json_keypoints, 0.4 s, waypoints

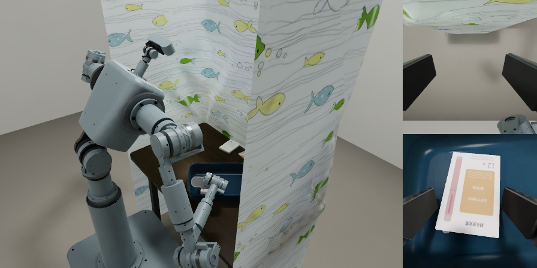R 296 -186 34, 41 49 -77, 76 -65 -2, 88. L 333 473 373, 0 -3 -100, -100 0 0, 88. Camera -397 -1065 1130, 49 67 -56, 81 -59 0
{"right": {"points": [247.6, -245.3, 126.0, 255.3, -150.8, 34.7, 337.3, -221.1, 32.8]}, "left": {"points": [333.4, 476.8, 492.8, 279.1, 472.7, 373.1, 386.7, 473.2, 372.6]}}

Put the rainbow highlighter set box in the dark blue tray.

{"right": {"points": [246.7, -245.2, 139.3, 254.4, -150.8, 48.0, 336.4, -221.0, 46.1]}, "left": {"points": [333.3, 476.7, 492.8, 279.1, 472.6, 373.1, 386.6, 473.2, 372.7]}}
